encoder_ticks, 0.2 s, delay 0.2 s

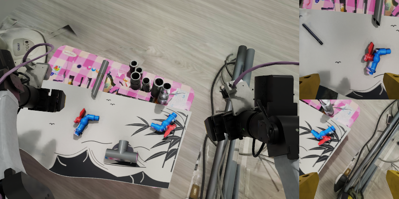R joints 2 73 78 -70 -9 -15, 283 -172 251, 42 18 -89, 35 -94 -2, 84. L joints 26 96 86 -62 11 28, 347 344 184, 35 -4 -93, -7 -100 1, 79. Camera 63 29 828, 42 1 -91, 4 -100 1
2074,2881,2941,1257,1944,1872,84,2344,3140,3024,1341,2174,2369,79

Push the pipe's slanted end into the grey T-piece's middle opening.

2190,2870,2834,1381,1905,1823,77,2269,3260,3117,1350,2140,2317,66
